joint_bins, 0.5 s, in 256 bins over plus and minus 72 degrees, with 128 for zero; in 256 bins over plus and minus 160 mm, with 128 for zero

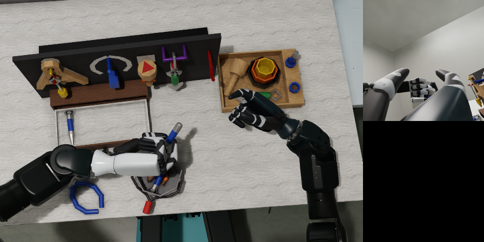R joints -35 -21 0 16 51 25 43, 482 -110 265, -7 73 68, 89 35 -29, 43, tips -6 61 201, 1 119 199, -12 80 139, -35 88 135, -57 99 133. L joints -69 52 -81 -3 106 15 44, 433 35 210, 71 -62 -34, -57 -78 24, 15, tips -15 90 186, -7 158 172, 5 111 123, 28 117 119, 51 127 115. Camera 150 28 1231, 30 -2 -95, -6 -100 0

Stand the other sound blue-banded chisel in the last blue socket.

132 131 141 111 136 126 107 134 128 128 128 128 128 128 128 128 128 128 128 128 128 128 128 136 121 144 134 136 125 140 0 128 128 128 128 128 128 128 128 128 128 128 128 128 128 128
